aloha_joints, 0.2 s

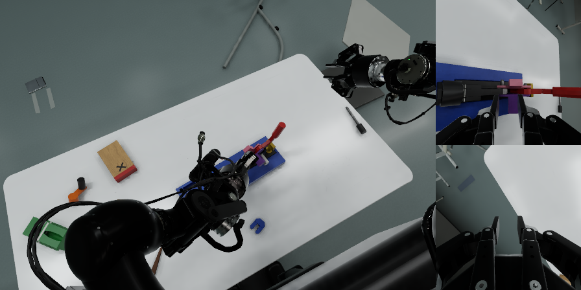R joints 80 -67 -7 95 53 -27 -6, 484 -365 206, 70 5 -71, -63 51 -59, 29. L joints -91 9 33 -96 -3 26 0, 387 -40 112, 48 -56 -67, 8 -74 67, 28. Camera 136 167 847, 40 -20 -89, -45 -89 0
[-1.597, 0.152, 0.572, -1.669, -0.044, 0.455, -0.007, 0.32, 1.397, -1.163, -0.129, 1.653, 0.917, -0.479, -0.107, 0.33]

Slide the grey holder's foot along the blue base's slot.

[-1.659, 0.214, 0.608, -1.756, -0.023, 0.458, 0.019, 0.78, 1.397, -1.163, -0.129, 1.653, 0.917, -0.479, -0.107, 0.34]
